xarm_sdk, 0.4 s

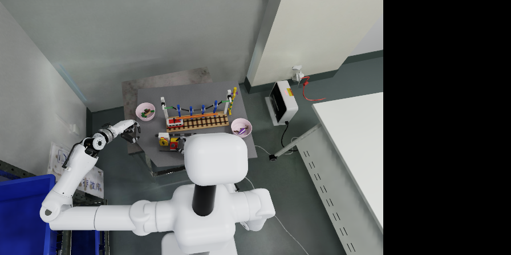R 371 82 97, 16 99 0, 82 -13 56, 36, tips -39 122 190, -44 176 207, -50 121 152, -70 125 143, -91 131 136. L 397 257 201, -10 -64 -77, 99 -15 0, 18, tips 22 101 201, 22 156 213, 33 118 159, 55 122 155, 77 127 151. Camera -101 28 1124, 48 -3 -88, -11 -99 -2
right.set_servo_cartesian([370.8, 82.3, 97.2, 90.0, -55.8, 171.0])
right.set_gripper_position(326)
right.move_thumb(-39.4, 122.1, 190.4)
right.move_index(-44.3, 175.7, 207.4)
right.move_middle(-50.0, 121.5, 152.0)
right.move_ring(-70.2, 125.0, 143.2)
right.move_little(-91.0, 130.6, 136.0)
left.set_servo_cartesian([397.5, 257.3, 200.8, -179.7, 40.0, 81.4])
left.set_gripper_position(156)
left.move_thumb(21.7, 101.1, 201.3)
left.move_index(22.3, 156.3, 212.8)
left.move_middle(33.1, 118.2, 159.3)
left.move_ring(54.8, 121.8, 154.6)
left.move_little(76.7, 126.7, 150.9)

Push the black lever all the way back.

right.set_servo_cartesian([381.8, 99.2, 101.2, 90.2, -58.6, 171.2])
right.set_gripper_position(378)
right.move_thumb(-39.3, 122.5, 190.3)
right.move_index(-44.4, 175.2, 207.4)
left.set_servo_cartesian([397.7, 257.2, 202.5, -180.0, 40.1, 81.1])
left.set_gripper_position(215)
left.move_thumb(21.7, 101.5, 201.2)
left.move_index(22.3, 155.9, 212.7)
